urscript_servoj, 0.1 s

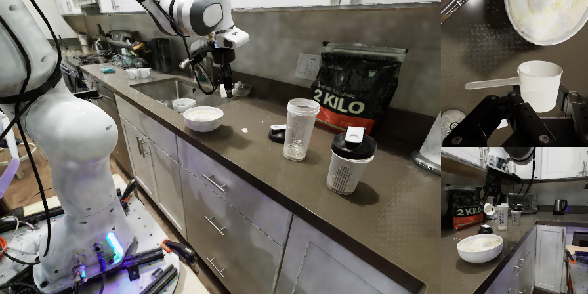R joints 14 -15 -3 -139 0 140 50, 517 95 177, 27 6 -96, 59 78 22, 45. Camera -23 -491 408, 56 66 -50, 76 -65 0
servoj([0.2389, -0.2585, -0.0604, -2.4207, -0.0055, 2.4522, 0.8723])
rq_move(123)

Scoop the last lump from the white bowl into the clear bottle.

servoj([0.2239, -0.1959, 0.0192, -2.3638, -0.0670, 2.3587, 1.1743])
rq_move(241)
